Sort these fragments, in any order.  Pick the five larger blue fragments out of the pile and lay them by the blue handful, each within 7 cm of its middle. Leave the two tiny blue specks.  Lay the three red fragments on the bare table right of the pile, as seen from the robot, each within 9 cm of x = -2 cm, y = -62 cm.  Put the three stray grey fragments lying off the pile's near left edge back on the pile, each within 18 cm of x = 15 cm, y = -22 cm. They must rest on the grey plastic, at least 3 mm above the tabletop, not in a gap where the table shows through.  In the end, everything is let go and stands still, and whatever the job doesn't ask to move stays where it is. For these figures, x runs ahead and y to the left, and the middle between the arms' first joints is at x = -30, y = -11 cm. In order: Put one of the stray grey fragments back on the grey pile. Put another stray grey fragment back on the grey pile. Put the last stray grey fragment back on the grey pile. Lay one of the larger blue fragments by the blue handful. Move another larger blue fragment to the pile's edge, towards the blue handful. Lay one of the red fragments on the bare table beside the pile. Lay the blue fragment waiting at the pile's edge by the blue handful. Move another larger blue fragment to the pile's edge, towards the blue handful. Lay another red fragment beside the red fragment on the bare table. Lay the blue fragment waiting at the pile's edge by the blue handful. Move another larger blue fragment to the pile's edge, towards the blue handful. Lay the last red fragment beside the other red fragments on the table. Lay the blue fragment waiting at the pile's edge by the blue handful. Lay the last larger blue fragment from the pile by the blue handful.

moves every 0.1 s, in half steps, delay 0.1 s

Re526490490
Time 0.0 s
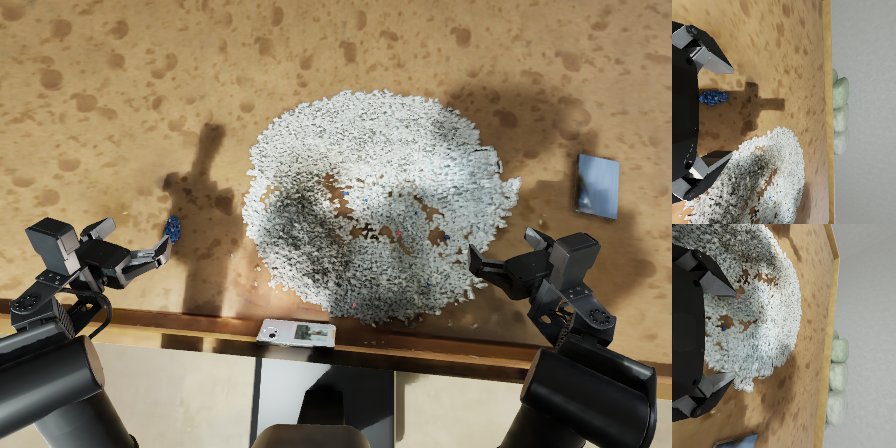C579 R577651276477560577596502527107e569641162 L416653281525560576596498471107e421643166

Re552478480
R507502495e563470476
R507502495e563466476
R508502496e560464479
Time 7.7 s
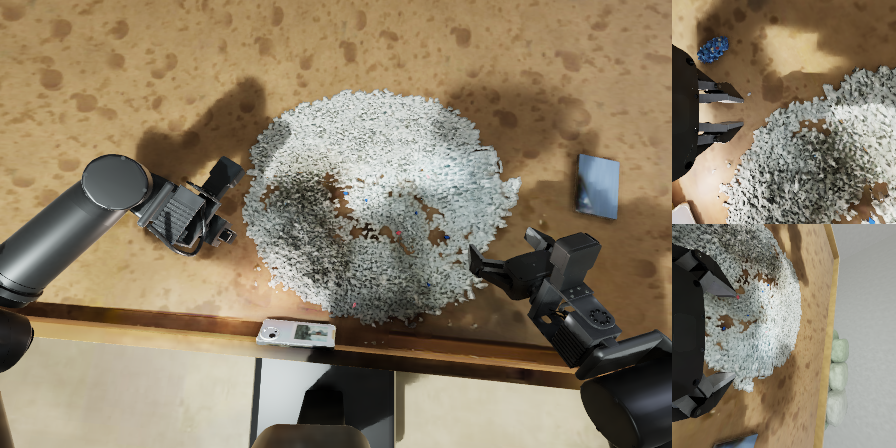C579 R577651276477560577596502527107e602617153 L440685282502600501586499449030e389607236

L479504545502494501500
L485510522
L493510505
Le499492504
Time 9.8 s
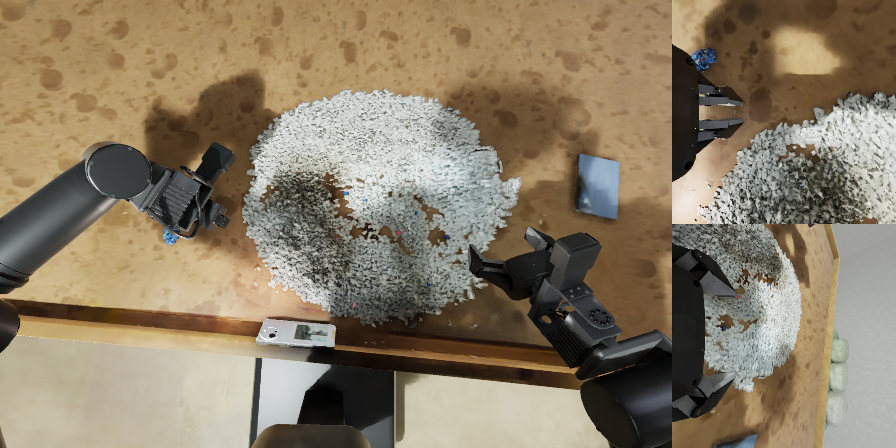C579 R577651276477560577596502527107e602617153 L436689289501600502588500453021e390601240

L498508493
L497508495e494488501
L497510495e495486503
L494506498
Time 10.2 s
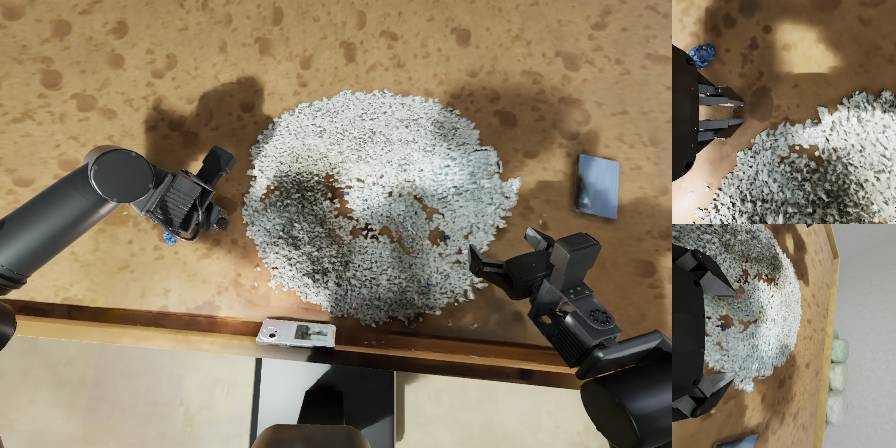C579 R577651276477560577596502527107e602617153 L436691288501600501588500453021e389601240

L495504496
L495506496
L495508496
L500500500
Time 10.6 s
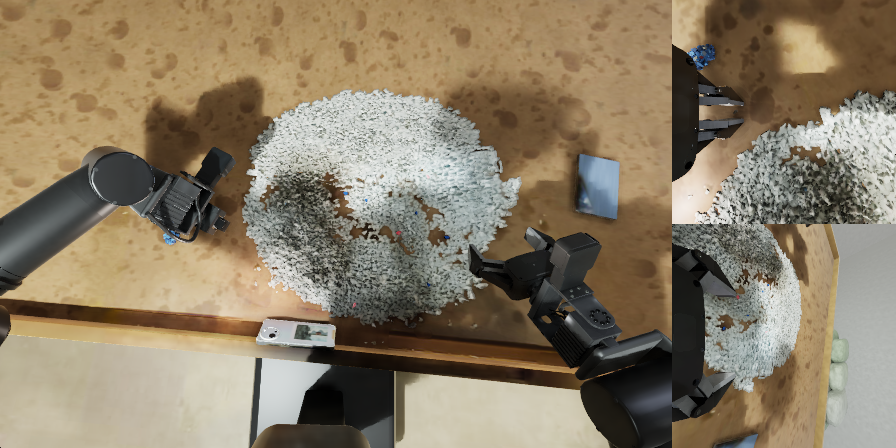C579 R577651276477560577596502527107e602617153 L435691288501600502588500453021e388600240

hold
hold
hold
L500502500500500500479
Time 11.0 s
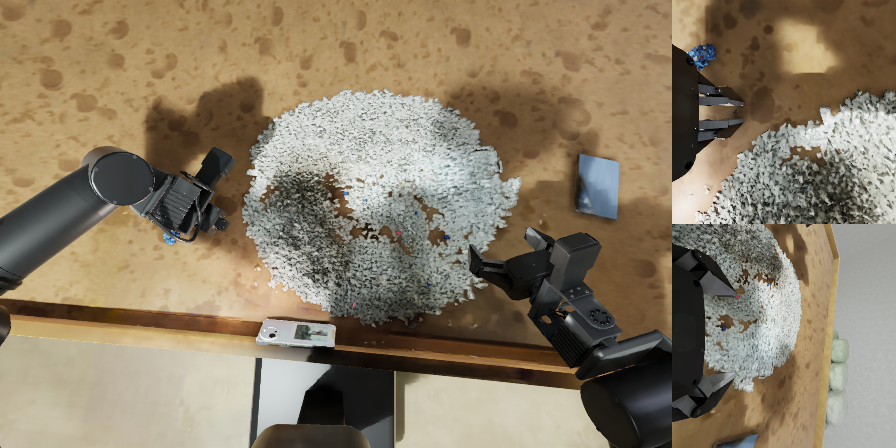C579 R577651276477560577596502527107e602617153 L435691288501600502588500453021e388600240

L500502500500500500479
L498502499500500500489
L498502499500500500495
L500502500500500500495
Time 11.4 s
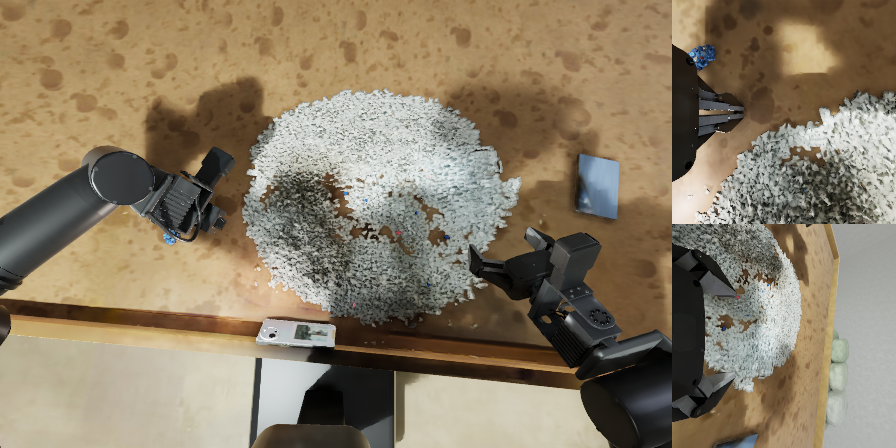C579 R577651276477560577596502527107e602617153 L435691288500600502588500453006e389600240

L501502498500500500495
L501484498501504498495
L504468498501508498495
L541456500502514497495
L578452501505520497495
L615466497504528495495
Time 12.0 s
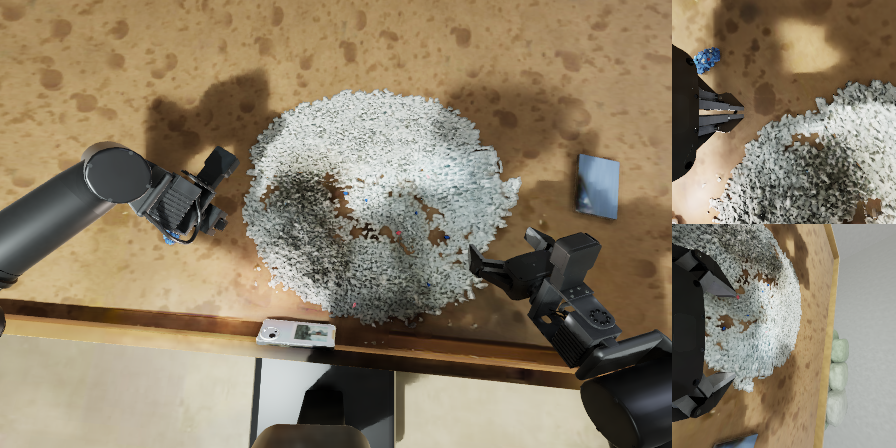C579 R577651276477560577596502527107e602617153 L440685286501600502584500446006e390598242

L627482494504530495495
L636494491504530495495
L634498489504530495495
L624502489505528497495
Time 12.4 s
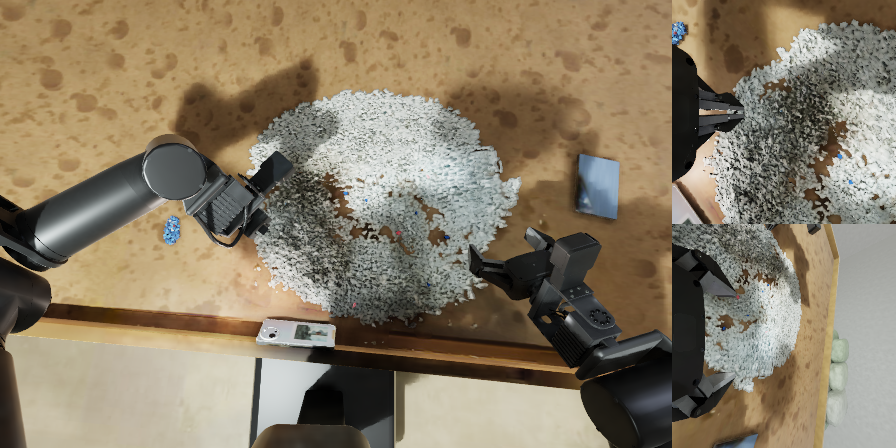C579 R577651276477560577596502527107e602617153 L465682285505600504572499430006e402600250

L616506490502526497495
L592514491502520497495e572496529
L573520495502516497495e558492521
L534524499503512500495
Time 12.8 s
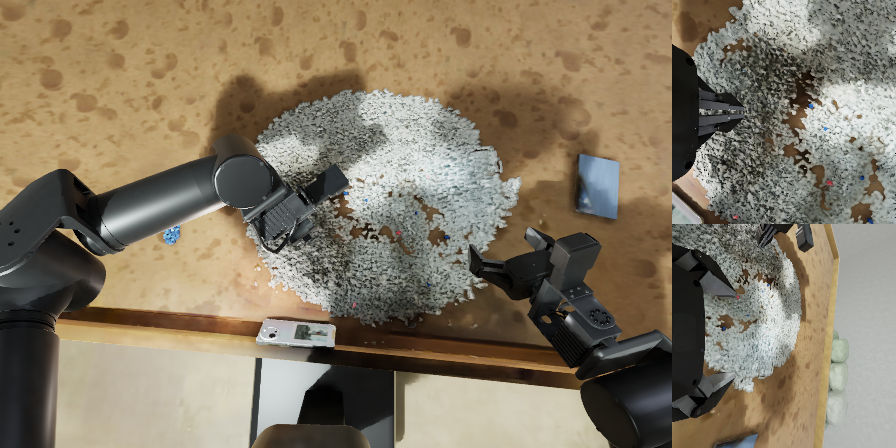C579 R577651276477560577596502527107e602617153 L487684283509599505559499419006e417602256

L516524500502508501495
L503516500
L504506495
hold
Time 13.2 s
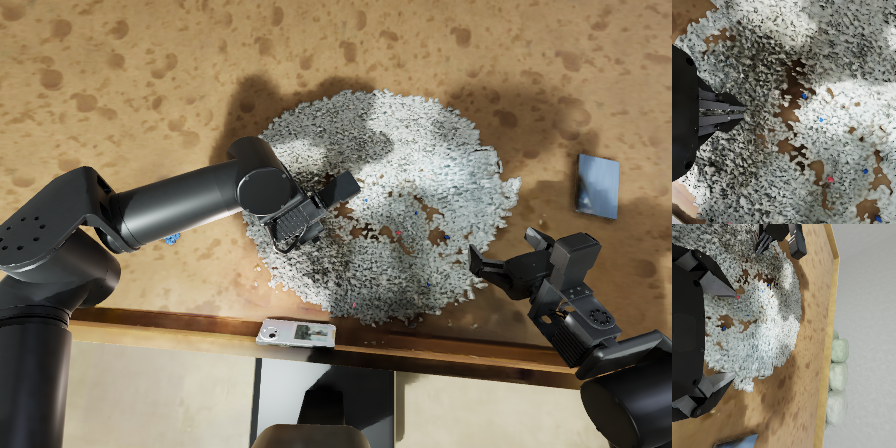C579 R577651276477560577596502527107e602617153 L490687284509599506555500417006e422602257

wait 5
L498502499500500500514
L500500500500500500513
L500500500500500500510
hold
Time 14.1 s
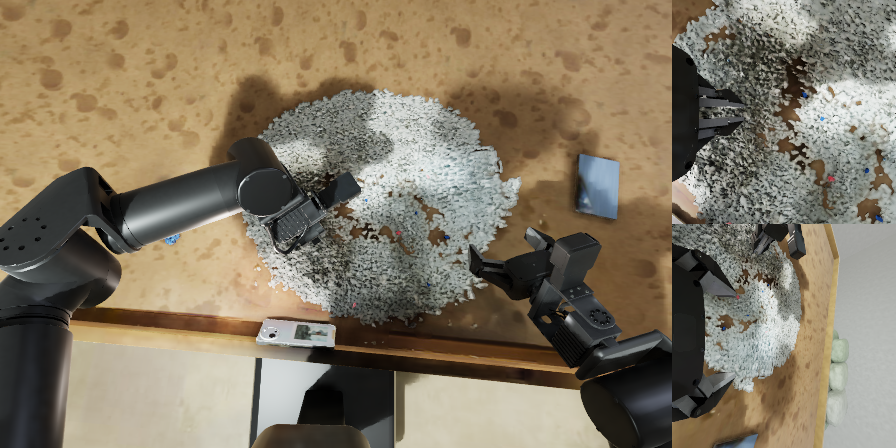C579 R577651276477560577596502527107e602617153 L490688283509599506555500416016e422602257

hold
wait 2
L491490493
L483480486499498502500
L459482465498494503513
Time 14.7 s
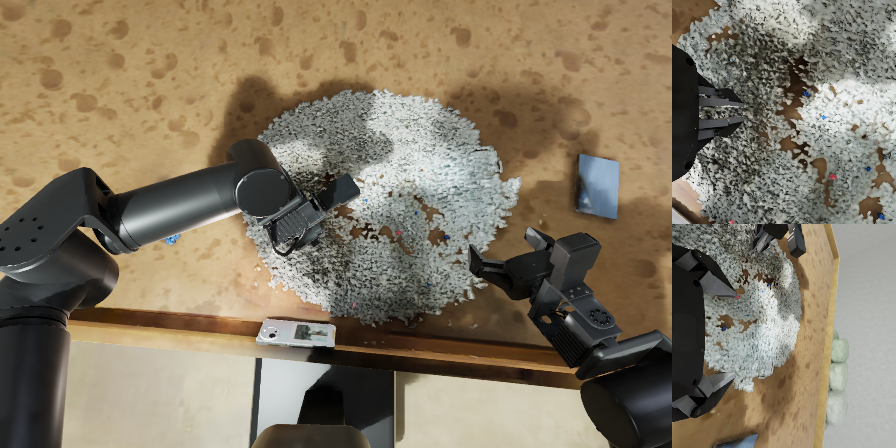C579 R577651276477560577596502527107e602617153 L489687281508600505555500417017e419602256

L442486448498490503513
L421496429495488503508
L411502419493488505500e407496456
L411506419493490505500
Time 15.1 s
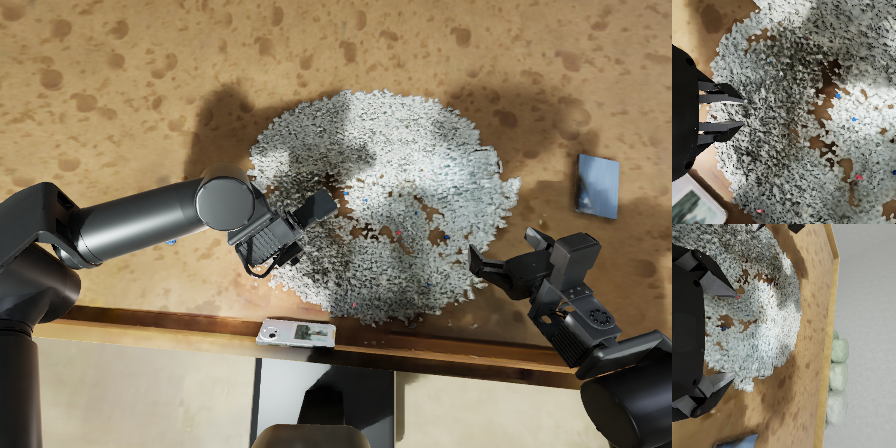C579 R577651276477560577596502527107e602617153 L477684270505600503561500421029e407602251

L421506426495492506500
L438510440496492505500
L450514450496494505500
L467518468498496503500
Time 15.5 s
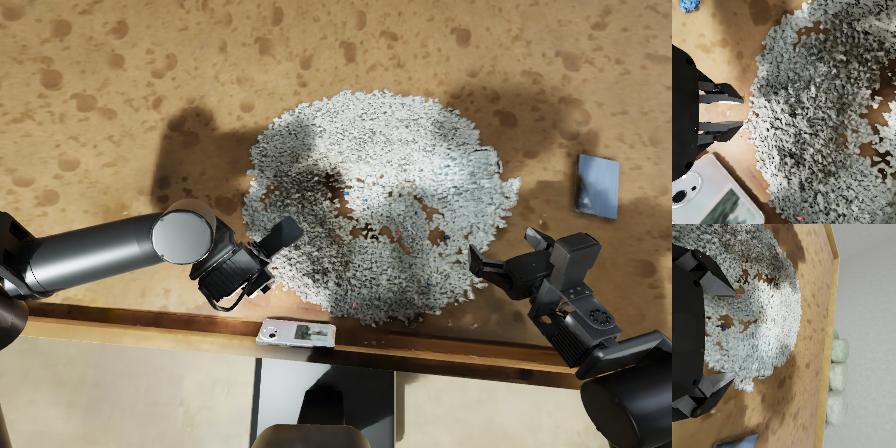C579 R577651276477560577596502527107e602617153 L462685256501600501565500424029e393602243

L481520479497496500500
L493512489
L498504496
hold
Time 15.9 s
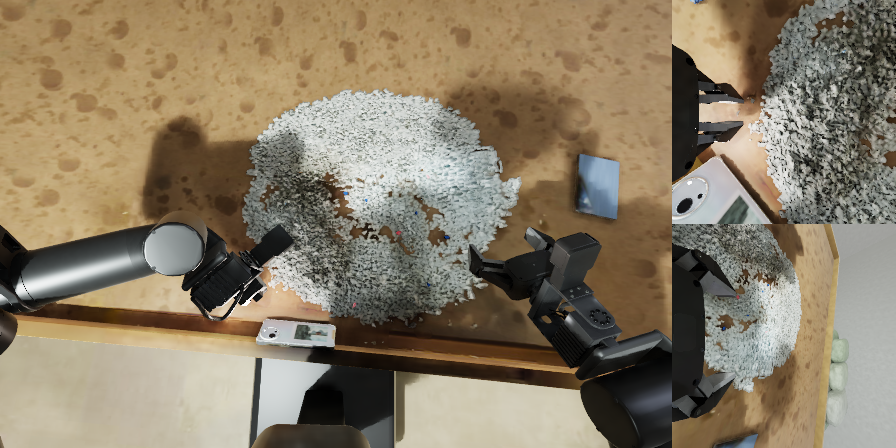C579 R577651276477560577596502527107e602617153 L458688253500600499567499426029e390602240

hold
L498504499500500500491
L497508495502500501491
L495510493499500502494
L496508492
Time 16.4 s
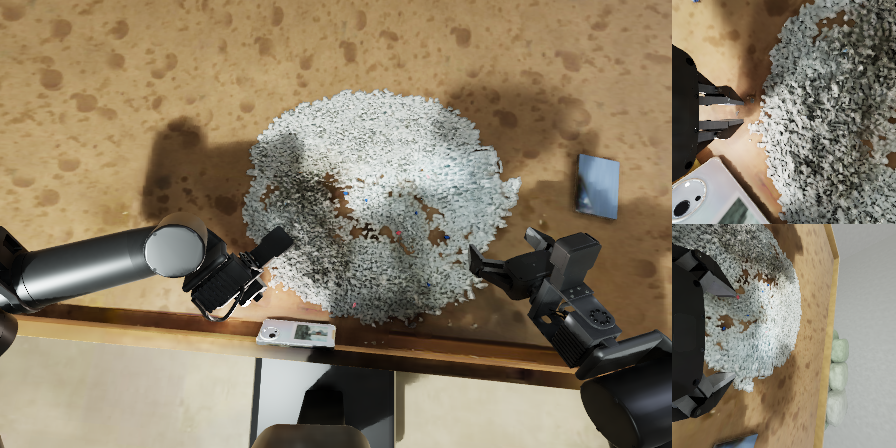C579 R577651276477560577596502527107e602617153 L458689253500600500567500426022e390603240

L497506498
L498506496
L498506496
L495508496
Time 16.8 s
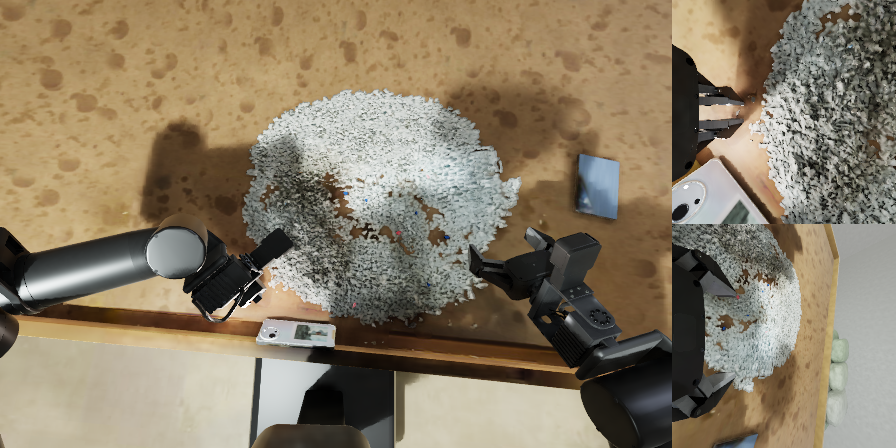C579 R577651276477560577596502527107e602617153 L458690252499600499567500426021e390603239

L495508496
L495508496
L500500500
hold
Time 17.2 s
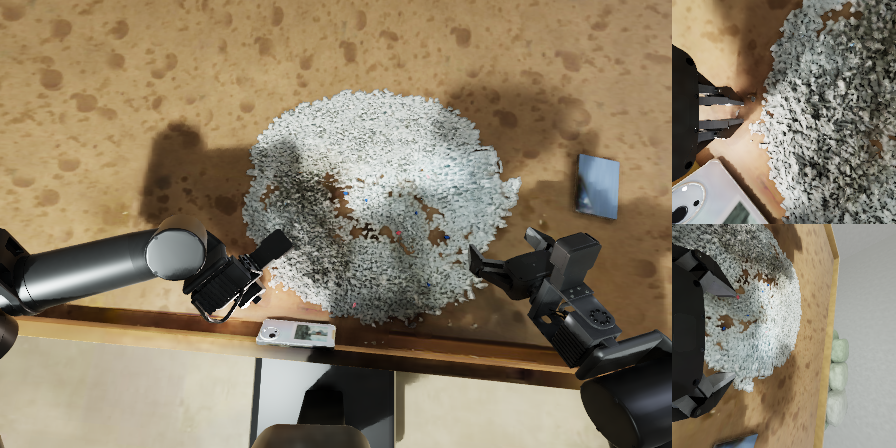C579 R577651276477560577596502527107e602617153 L457691252500600499567500425021e389603239

hold
hold
L500502500500500500479
L500502500500500500479
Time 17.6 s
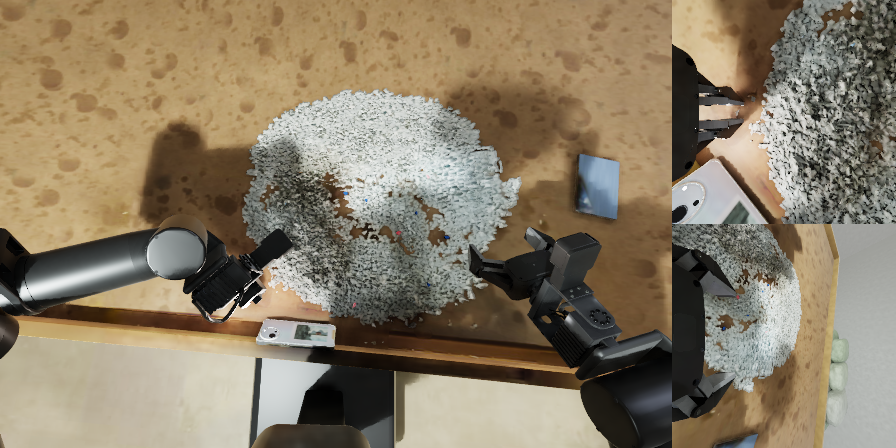C579 R577651276477560577596502527107e602617153 L457691252499600499567500426017e389603239

L500502497500500500489
L500502497500500500491
L500502497500500500491
L500502497498500499491
L500502497
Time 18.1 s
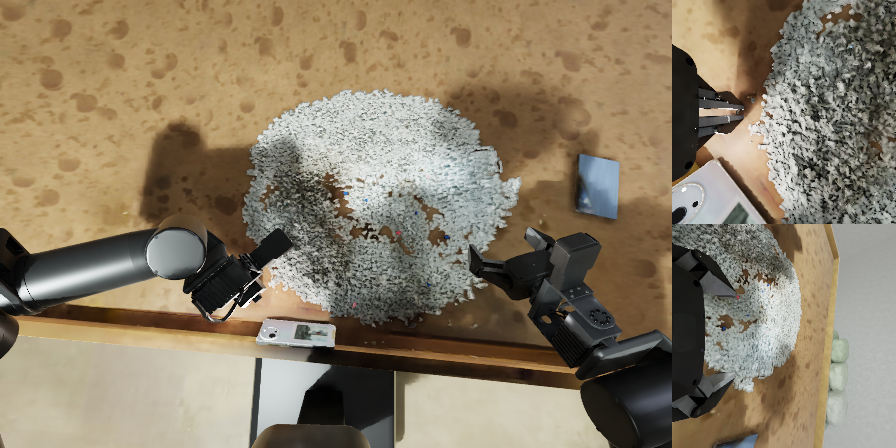C579 R577651276477560577596502527107e602617153 L457691252500600500567500426010e389603239

L500502497
L500502497
L500502497
L501484498500502500491
L504466501
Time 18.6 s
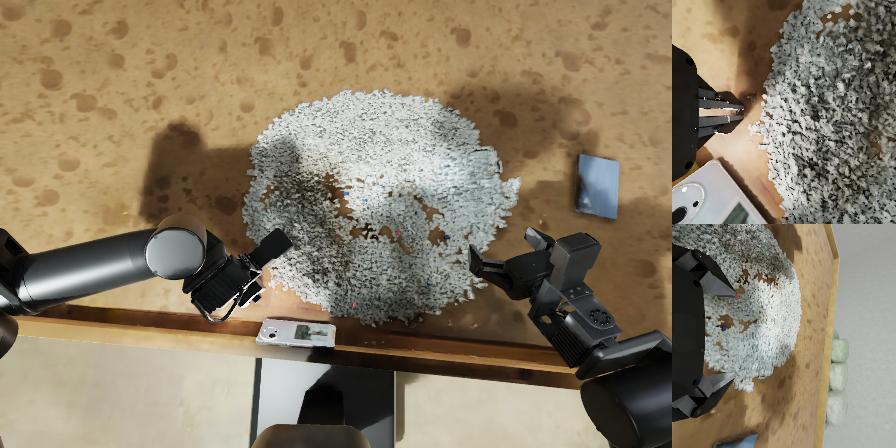C579 R577651276477560577596502527107e602617153 L457690252500600499567499426010e390603240

L535458530503506500491
L563460558504510498491
L593472579505512497491
L604484588505512497491
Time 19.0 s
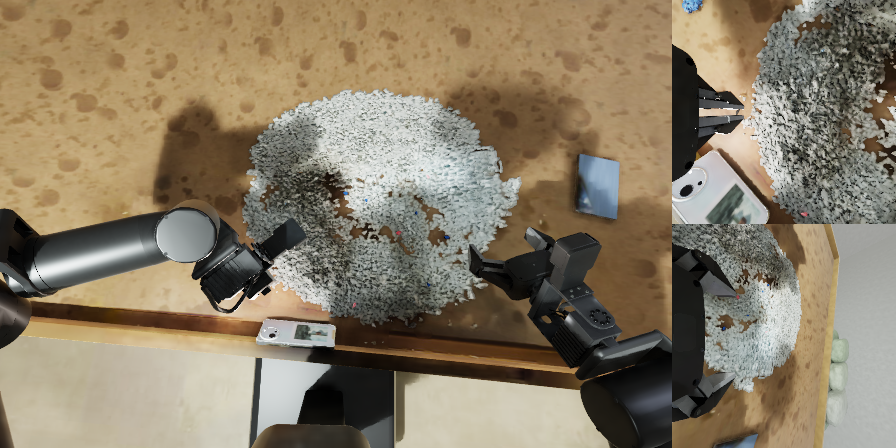C579 R577651276477560577596502527107e602617153 L466684258500600499563499422010e397601246

L605492584504510495491
L596496579504510495491
L577506564504508498491
L564512548504506498491
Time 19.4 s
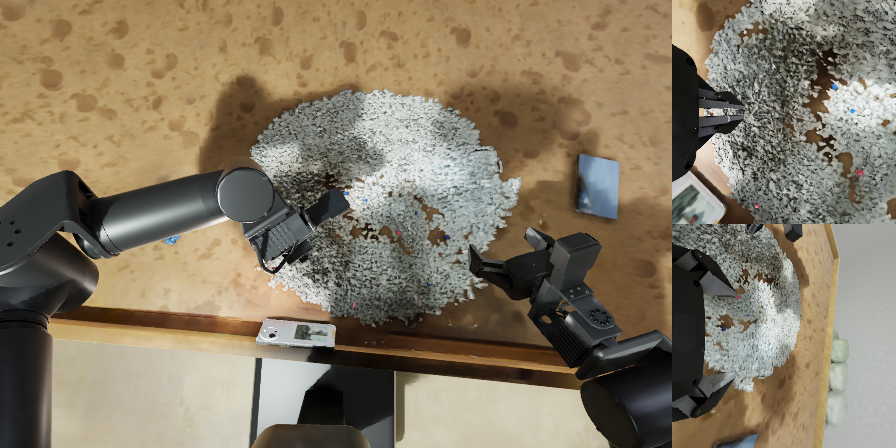C579 R577651276477560577596502527107e602617153 L484684274502600501557500418010e416601256

L536518526
L517520511
L506514502
L504504498e503490505
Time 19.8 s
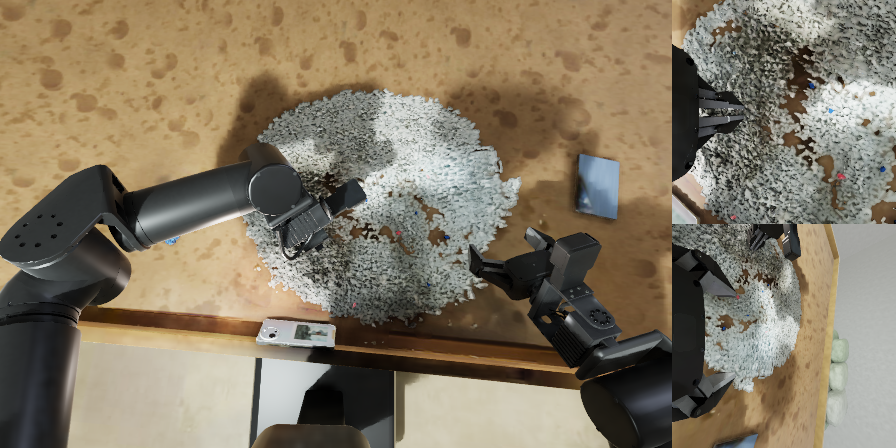C579 R577651276477560577596502527107e602617153 L490688279502600502555501417010e425602258

Le501488506
hold
hold
hold
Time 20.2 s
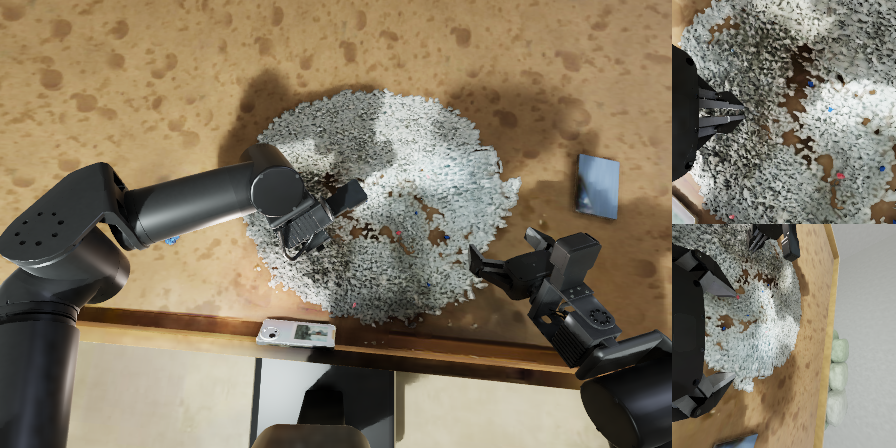C579 R577651276477560577596502527107e602617153 L491688279503600502555500417010e426601258

L500498500500502500514
L500498500500502500509
L502498501500500500506
hold
hold
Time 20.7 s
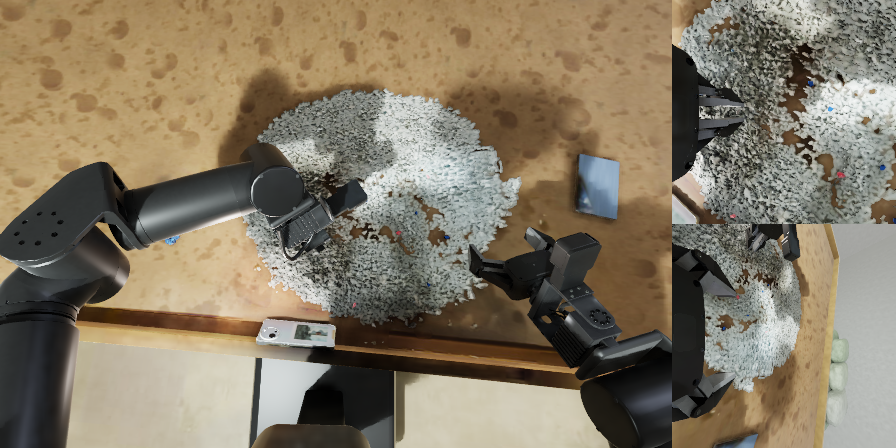C579 R577651276477560577596502527107e602617153 L491688279503600502555500416018e425601258

hold
L493490497
L485482493500498500500
L458484482499492502512
L438490471499490502512
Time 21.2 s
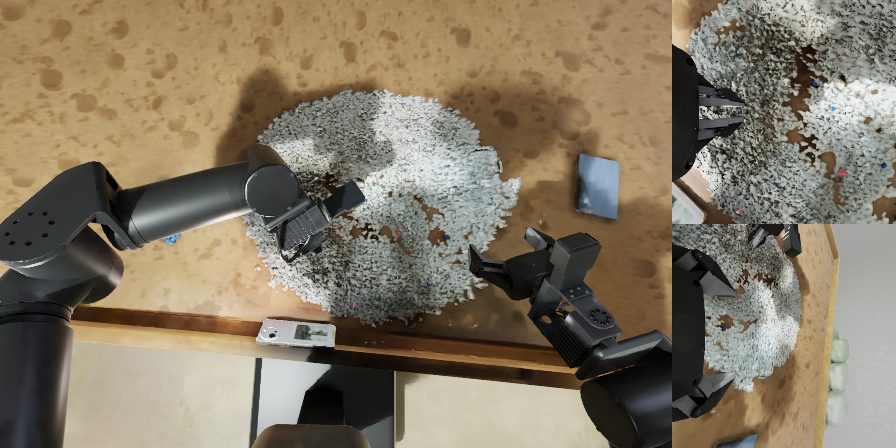C579 R577651276477560577596502527107e602617153 L489686277502600501556500417019e422600258

L416498461499488502509
L405500449498486503500
L409504450495488503500
L421506455496490502500
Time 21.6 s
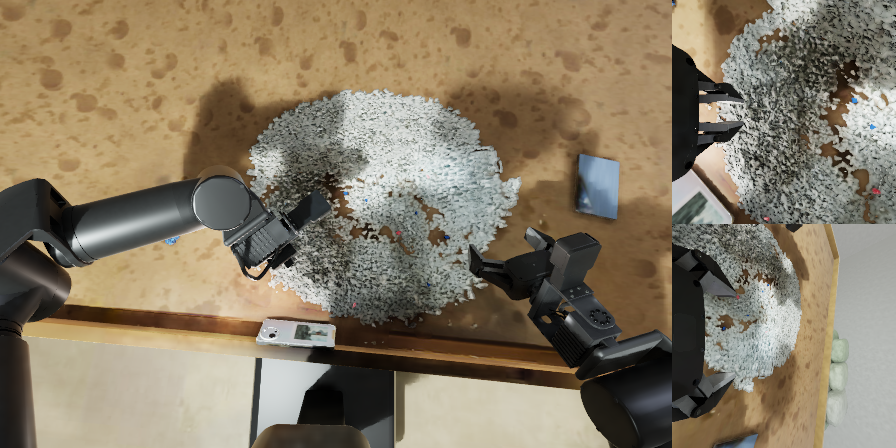C579 R577651276477560577596502527107e602617153 L472685269501600500563500422029e406600252

L436508464499490502500
L448510469499492502500
L468512479
L481514485499496502500
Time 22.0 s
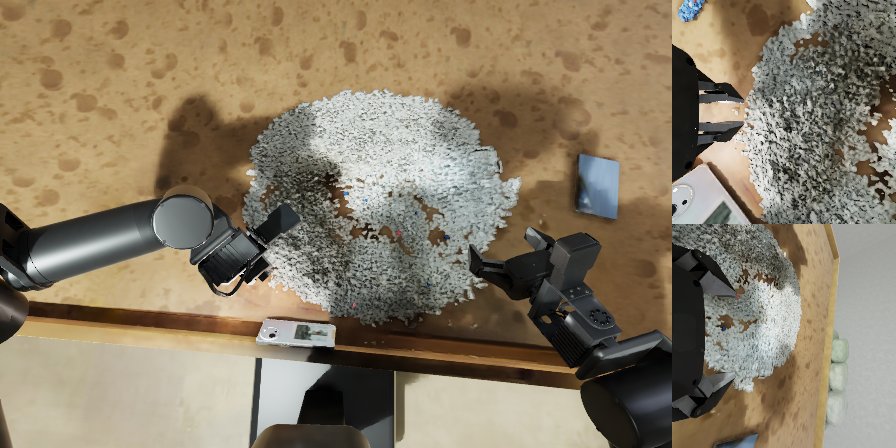C579 R577651276477560577596502527107e602617153 L460686263499600500567500426029e395600245

L492510491
L497504495
hold
hold
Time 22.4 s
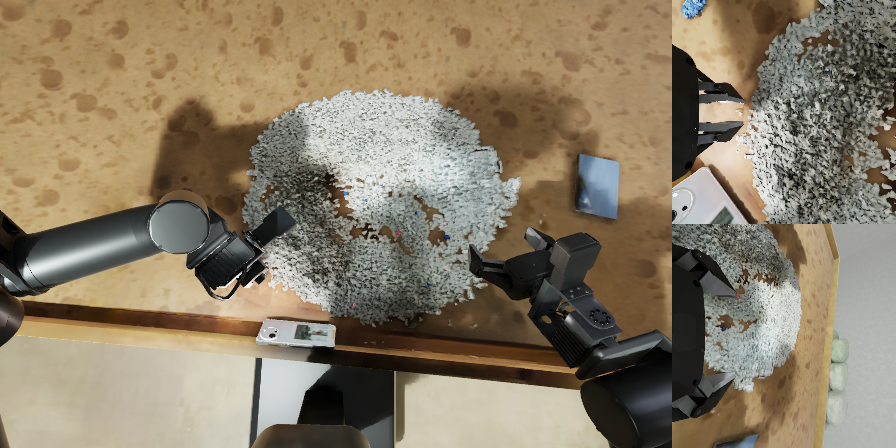C579 R577651276477560577596502527107e602617153 L459688261499600499568500427029e393600244

L498506496500500500491
L497510495500500500491
L496510492498500499493
L496510492
L497510495
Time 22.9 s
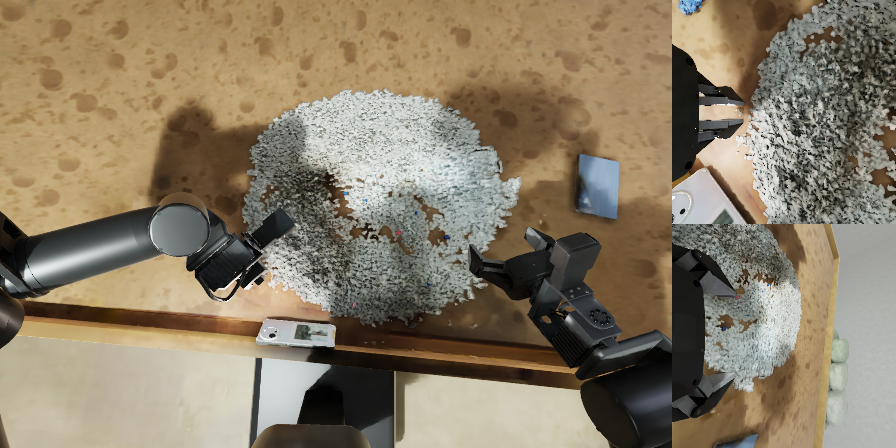C579 R577651276477560577596502527107e602617153 L458689260499600499568500427021e393601243

L498508496
L498506496
L498506496
L498508496
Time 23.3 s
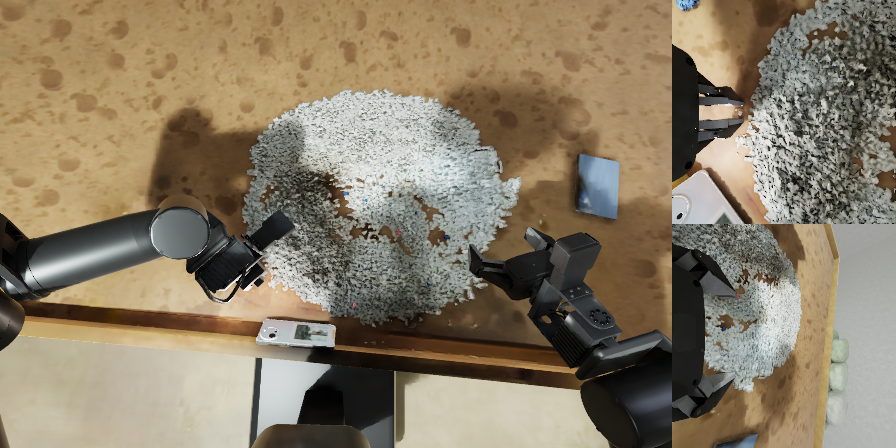C579 R577651276477560577596502527107e602617153 L458691260499600499568500427021e392601243

L497508495
L500500500
hold
hold
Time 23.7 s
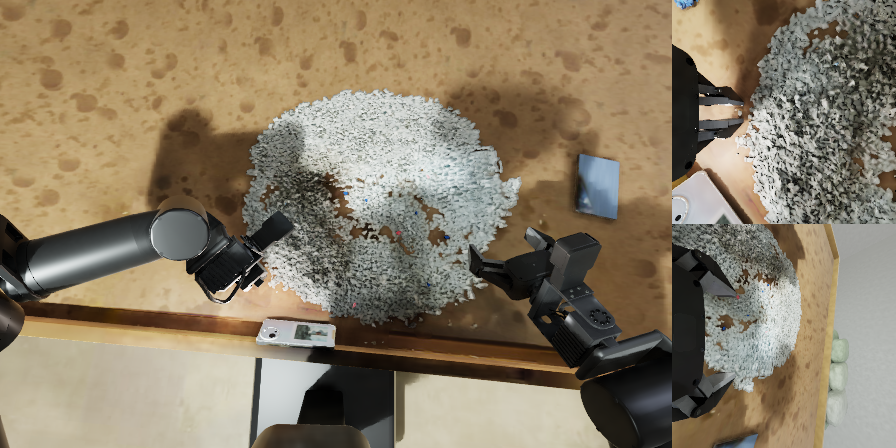C579 R577651276477560577596502527107e602617153 L458691260500600499568499427021e392602243

hold
L500502500500500500479
L500502500500500500479
L500502497500500500489
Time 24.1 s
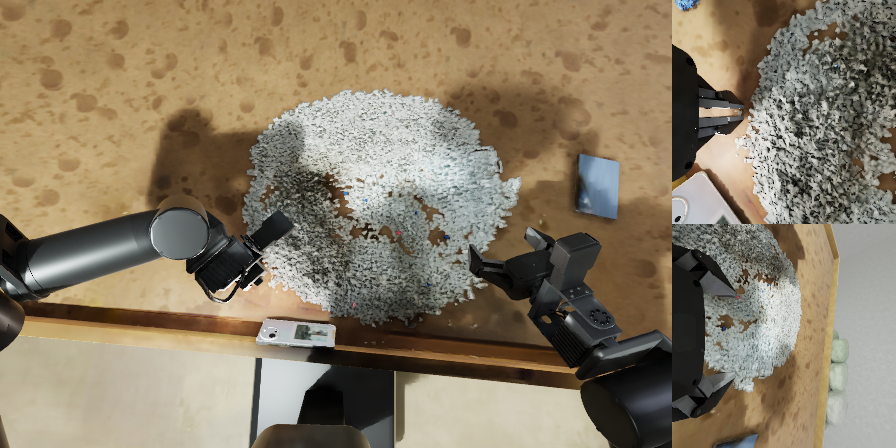C579 R577651276477560577596502527107e602617153 L458691260499600499568500427010e392602243

L501502496500500500493
L501502496500500500493
L500502497498500499493
hold
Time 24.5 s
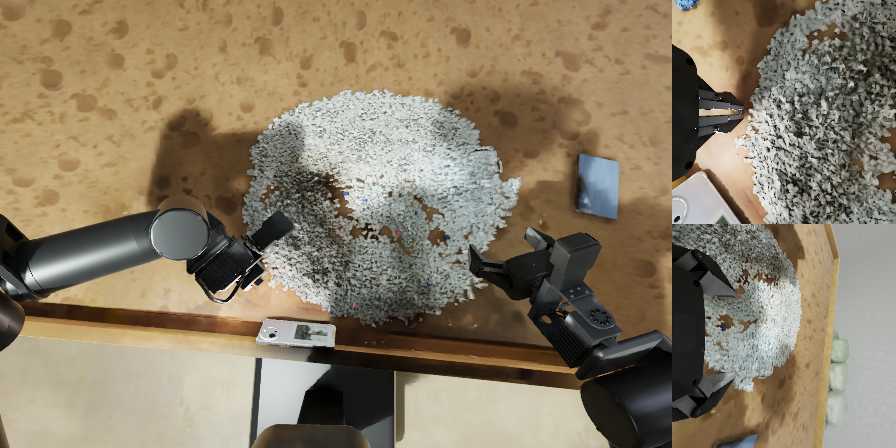C579 R577651276477560577596502527107e602617153 L458691260499600500568500427008e392602243

hold
hold
hold
L501486498500502500493
L503470500500504500493
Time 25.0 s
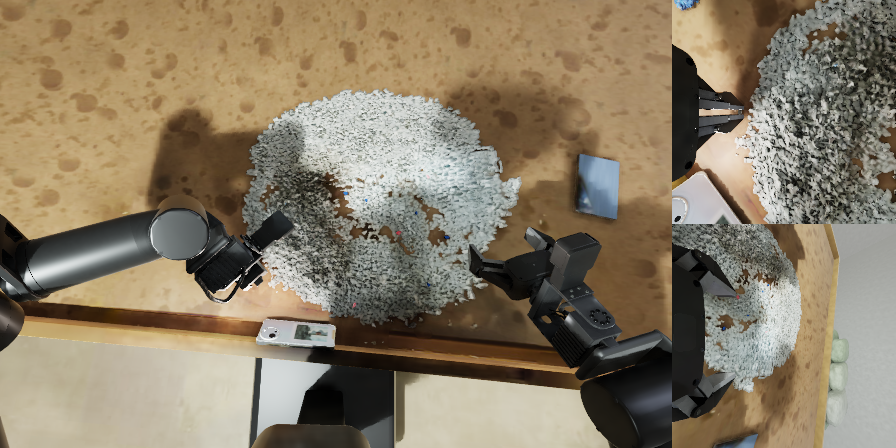C579 R577651276477560577596502527107e602617153 L458691260500600499568500427008e393601243

L529460528501508498493
L554458554504510498493
L582470576505510497493
L594482588505512497493
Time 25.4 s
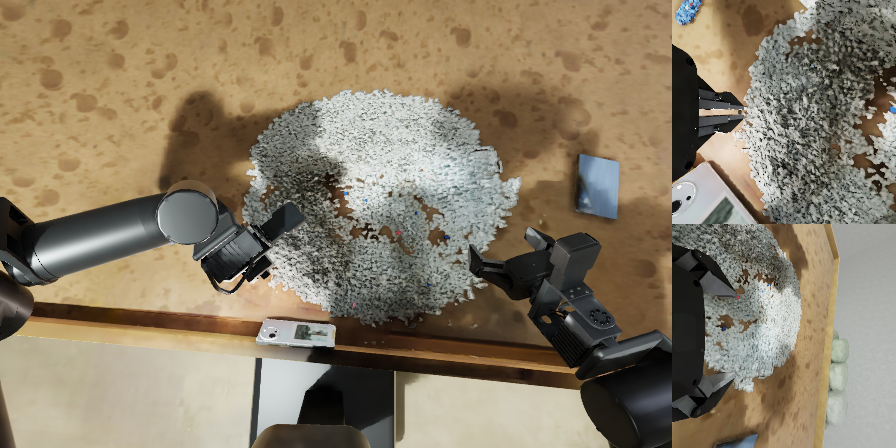C579 R577651276477560577596502527107e602617153 L465684265500600499564499423008e399599248

L592492584505512497493
L587496577504510495493
L568506559502508497493
L555512547502508497493
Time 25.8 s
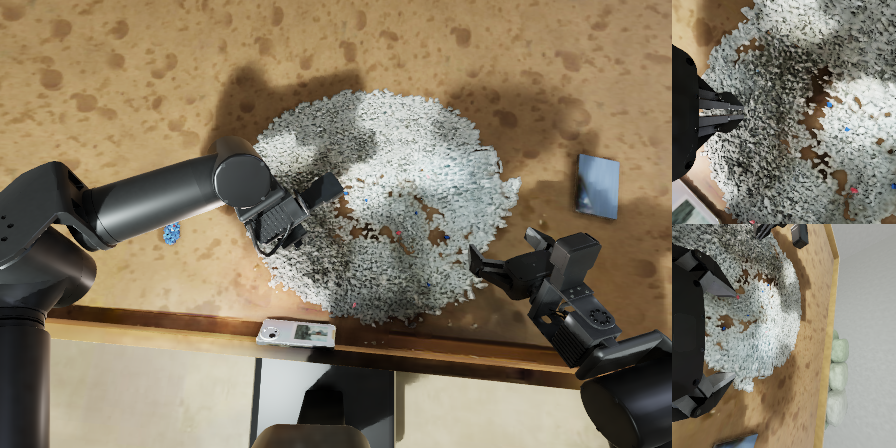C579 R577651276477560577596502527107e602617153 L481684281502600501557500418008e417598257

L531520525e541488512
L515520510e521488509
L498512506
hold
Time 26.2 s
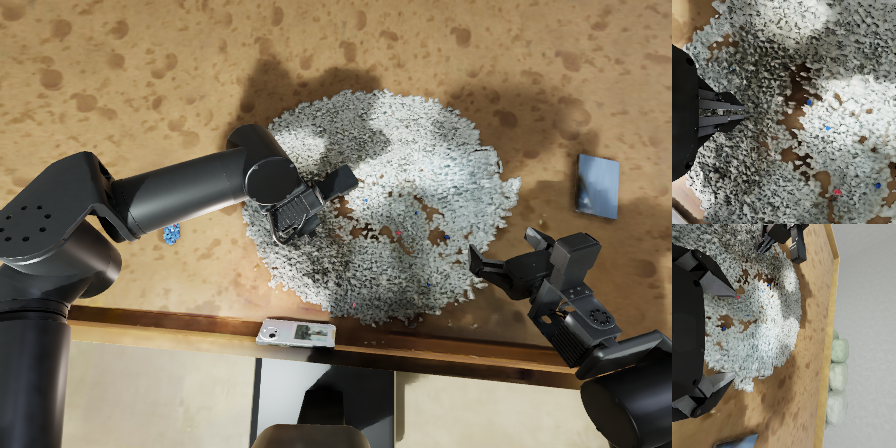C579 R577651276477560577596502527107e602617153 L487688285503600501555499417008e425597260

hold
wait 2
L500500500500502500514
L500500500500502500511
L500500500502500501508
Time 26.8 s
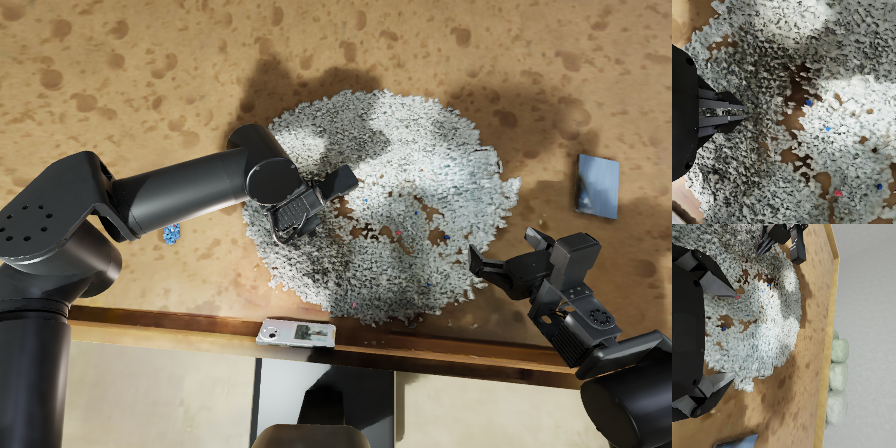C579 R577651276477560577596502527107e602617153 L487688286503600501555499416013e425597260

hold
hold
hold
hold
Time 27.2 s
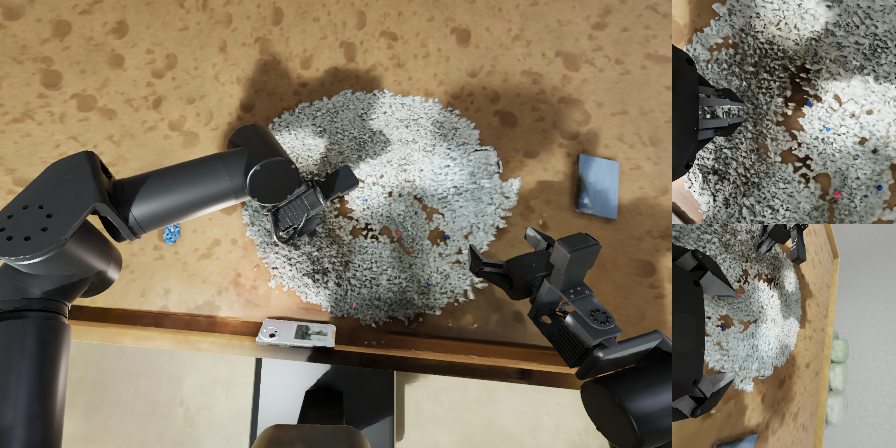C579 R577651276477560577596502527107e602617153 L487688286503600502555500416017e426596260

L509490505500510497500
L518478512501518496500
L548476539505532491513
L573484559507544485513
L585488563507550485508
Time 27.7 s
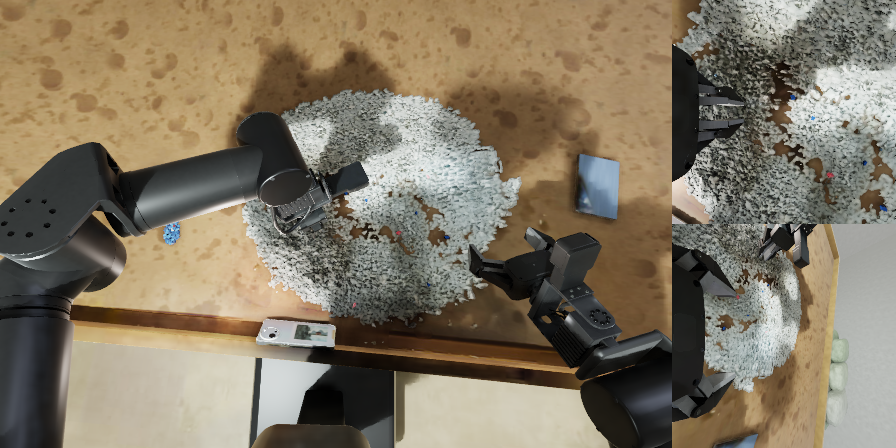C579 R577651276477560577596502527107e602617153 L494685291509600502539498408024e430593262

L581494565507550488500
L566498558507542491500
L551502548506534492500
L528510532504522495500
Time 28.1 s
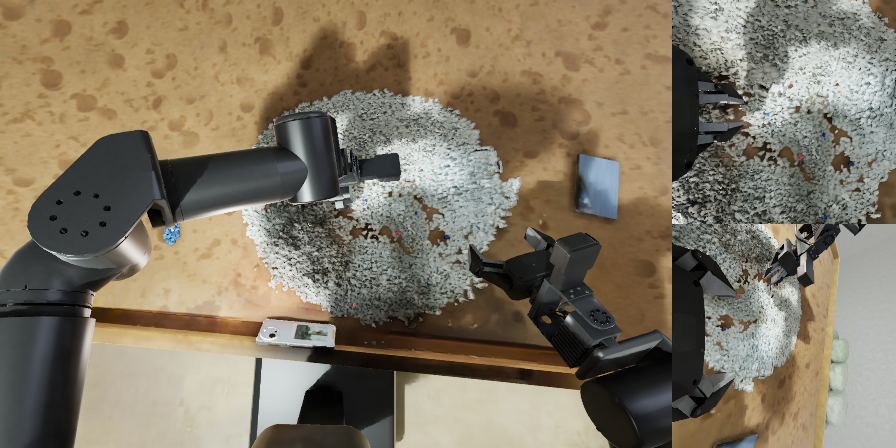C579 R577651276477560577596502527107e602617153 L511685302520598501505500400029e442587263

L509516520502514497500e508524493
L501512508501506498500e497522495
L502506497
hold
